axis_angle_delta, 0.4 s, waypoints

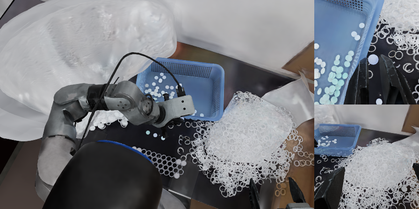R 163 -284 180, 89 35 -28, 36 -93 -1, 82. L 261 -39 91, 32 -53 -78, -86 -52 0, 10. Camera 62 -41 753, 31 11 -94, 35 -94 0

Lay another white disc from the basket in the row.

right position: 0.0 0.0 0.0; rotation: 0.09 -0.61 0.79 0.1
left position: -4.6 0.9 -2.5; rotation: 0.81 0.57 -0.16 2.8; gripper: 0.0
